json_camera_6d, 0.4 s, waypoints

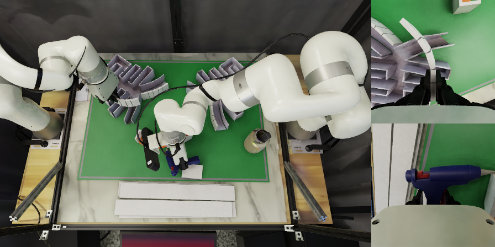R -11 150 922, 15 66 73, -24 -69 68, 36. L -275 -99 930, 8 38 92, -46 84 -30, 7. Camera 970, -1 -34 -94
{"right": {"position": [-0.011, 0.150, 0.922], "rotation": [-0.958, 0.283, -0.054, -0.243, -0.693, 0.679], "gripper": 0.036}, "left": {"position": [-0.275, -0.099, 0.930], "rotation": [0.884, 0.399, -0.243, -0.460, 0.836, -0.299], "gripper": 0.007}}

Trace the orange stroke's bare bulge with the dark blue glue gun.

{"right": {"position": [-0.012, 0.137, 0.885], "rotation": [-0.958, 0.283, -0.052, -0.241, -0.693, 0.680], "gripper": 0.022}, "left": {"position": [-0.276, -0.100, 0.930], "rotation": [0.884, 0.400, -0.243, -0.461, 0.836, -0.298], "gripper": 0.000}}
